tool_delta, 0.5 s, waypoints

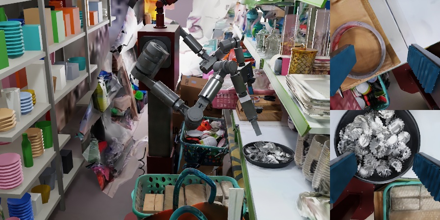R 394 641 1521, 41 91 -2, -4 0 -100, 66. L 458 637 1992, 28 96 -7, -53 10 -84, 61. Base. Camera 792, 0 34 94, 100 0 0

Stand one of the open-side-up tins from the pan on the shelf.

R500500502499500500499 L501502493499501499501
